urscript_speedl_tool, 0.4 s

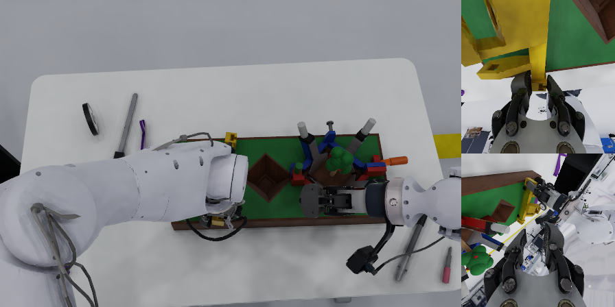R 144 797 249, -83 53 16, -55 -78 -28, 30. L -25 937 258, 1 100 0, 99 -1 -14, 27. Camera 1019, 0 92 39, 100 0 0

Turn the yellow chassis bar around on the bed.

speedl(in_tool([0.000, 0.000, 0.000, 0.00, 0.00, 0.00]), a=5) # right
rq_move(184) # right
speedl(in_tool([0.008, 0.006, -0.031, 0.00, 0.00, -0.17]), a=5) # left
rq_move(254) # left
